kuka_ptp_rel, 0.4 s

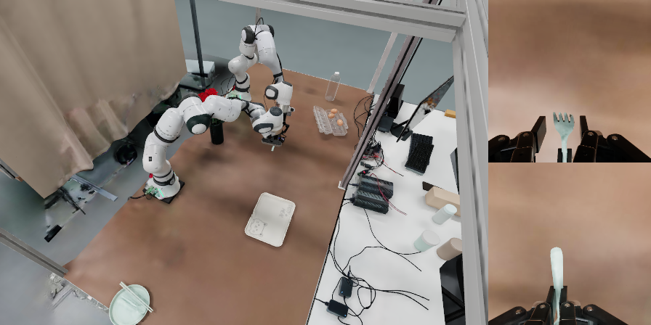R joints 34 34 12 -95 7 136 120, 488 10 155, -4 25 -97, -99 -15 0, 9. L joints -21 19 -20 -123 -27 157 -116, 475 87 157, 6 -41 -91, 98 18 -1, 42. Camera 842 -1157 1378, -29 58 -76, 90 44 0

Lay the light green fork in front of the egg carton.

R: GRIP(0.1)
L: PTP_REL {A1 -0.12, A2 0.57, A3 -0.05, A4 0.22, A5 0.33, A6 0.39, A7 -0.17}
